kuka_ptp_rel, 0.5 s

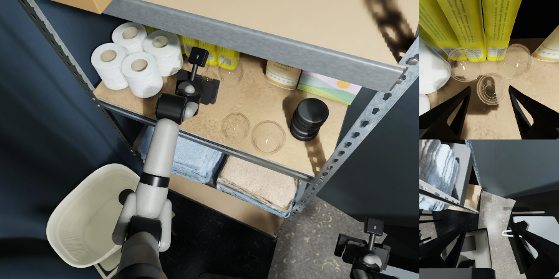R joints 44 17 16 -138 11 58 -3, 359 -287 -219, 56 -7 -83, -13 -99 0, 89. L joints -23 15 -2 -95 14 57 -14, 710 204 52, 78 -21 -59, -27 -96 -1, 73. Torso joints 706. Base. Camera 169 67 743, 45 13 -88, 14 -99 -7

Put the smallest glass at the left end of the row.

R: GRIP(89.1)
L: PTP_REL {A1 -0.93, A2 -1.04, A3 -0.46, A4 3.30, A5 -0.93, A6 -2.09, A7 -0.33}
L: GRIP(72.7)
